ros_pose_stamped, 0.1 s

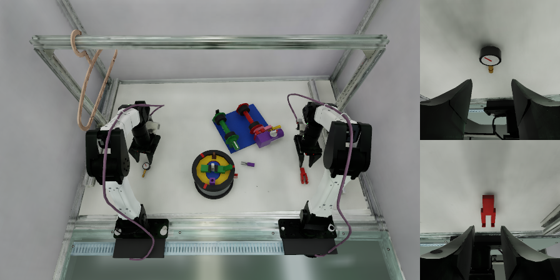R 249 -342 52, -23 1 -97, -5 -100 1, 36. L 282 319 61, -11 5 -99, -21 -98 -3, 51. Camera -167 16 969, 51 3 -86, -1 -100 -4
right_pose: {position: {x: 0.2489, y: -0.3421, z: 0.0524}, orientation: {x: -0.993, y: 0.027, z: 0.117, w: 0.001}}
right_gripper: {position: 0.0355}
left_pose: {position: {x: 0.2818, y: 0.3190, z: 0.0612}, orientation: {x: -0.992, y: 0.106, z: 0.058, w: 0.021}}
left_gripper: {position: 0.0510}

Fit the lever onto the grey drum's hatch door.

right_pose: {position: {x: 0.2473, y: -0.3429, z: 0.0354}, orientation: {x: -0.993, y: 0.027, z: 0.111, w: 0.004}}
left_gripper: {position: 0.0523}
